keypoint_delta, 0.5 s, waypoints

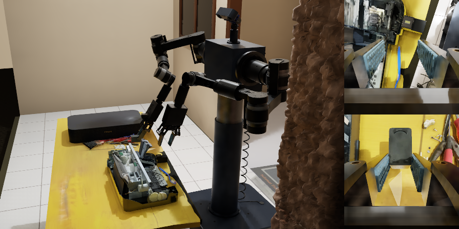R -173 792 1829, -49 85 -18, -29 4 96, 30. L -35 745 1639, -30 95 10, 85 21 49, 48. Camera 873, 0 34 94, 100 0 0

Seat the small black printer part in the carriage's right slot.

R503499513519498480504499464 L496492516498497515494497505
